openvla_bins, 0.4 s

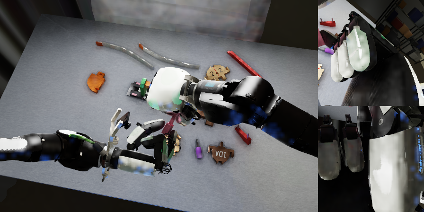R 39 25 613, -15 68 72, 79 52 -33, 5, tips 39 88 65, 42 60 72, 24 77 -1, 40 74 -13, 55 71 -26. L 21 59 629, 60 -47 65, 77 56 -31, 20, tips 20 -95 82, 22 -51 86, 15 -74 14, 32 -73 3, 49 -72 -7. Camera 750, 0 -40 -92

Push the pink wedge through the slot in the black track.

127 116 110 108 138 145 0 128 128 128 128 128 128 128 128 128 128 128 128 128 128 128 129 129 127 128 129 129 73 128 128 128 128 128 128 128 128 128 128 128 128 128 128 128
